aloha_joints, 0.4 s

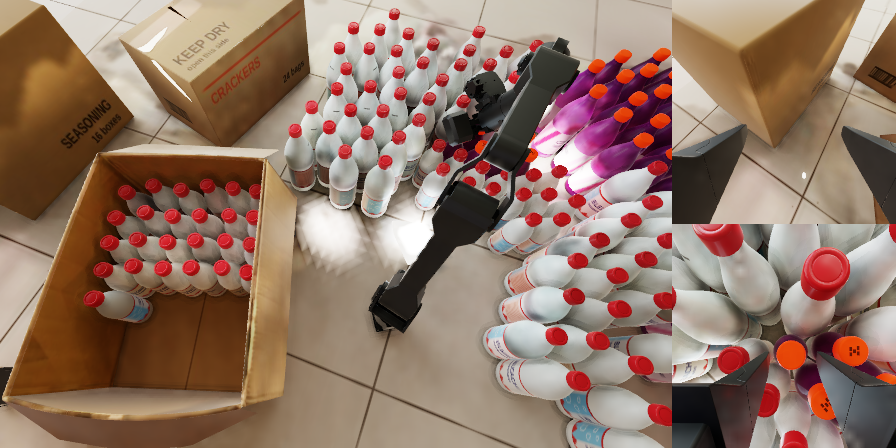R joints -44 113 111 -75 -21 -52, 345 -648 186, 40 11 -91, 19 -98 -4, 42. L joints -1 69 74 -45 -1 0, 348 397 287, 76 0 -64, 0 -100 -1, 86. Camera -72 -260 757, 39 -8 -92, -18 -98 1
[-0.018, 1.208, 1.294, -0.787, -0.016, -0.005, 1.00, -0.772, 1.965, 1.932, -1.307, -0.368, -0.914, 0.49]

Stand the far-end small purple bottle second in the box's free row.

[-0.018, 1.208, 1.294, -0.787, -0.016, -0.005, 1.00, -0.762, 1.958, 1.835, -1.218, -0.368, -0.912, 0.50]
